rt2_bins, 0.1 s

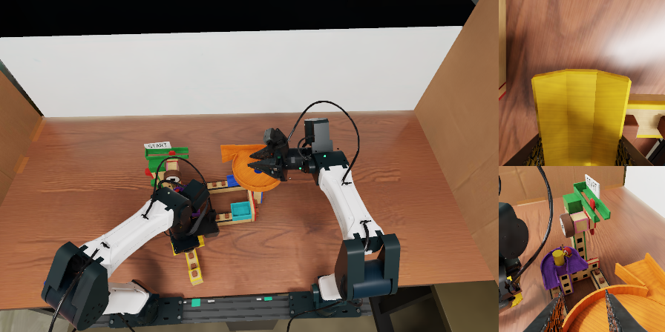R 317 -65 301, 20 94 -29, 98 -21 0, 30. L 170 138 99, -2 1 -100, -96 -29 2, 43. Camera -150 -30 964, 56 -2 -83, -4 -100 0

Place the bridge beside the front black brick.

0 128 128 128 128 128 128 181 129 117 124 128 128 125 255
